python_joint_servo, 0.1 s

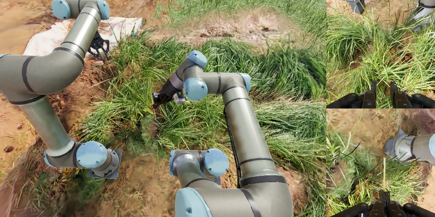R joints 93 -115 122 -84 -57 -26, 240 10 447, -22 54 -81, -35 73 58, 2. L joints 91 -69 72 -68 -111 -23, 526 320 454, -41 -36 -84, -51 85 -11, 23. Camera -152 -41 1142, 48 1 -88, 6 -100 1
right.servo_j([1.617, -2.014, 2.126, -1.458, -1.001, -0.449])
right.gripper.move(0.002)
left.servo_j([1.582, -1.200, 1.256, -1.181, -1.943, -0.405])
left.gripper.move(0.023)

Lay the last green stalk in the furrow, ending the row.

right.servo_j([1.515, -1.802, 1.993, -1.380, -0.857, -0.423])
right.gripper.move(0.000)
left.servo_j([1.495, -1.238, 1.282, -1.145, -2.075, -0.214])
left.gripper.move(0.024)
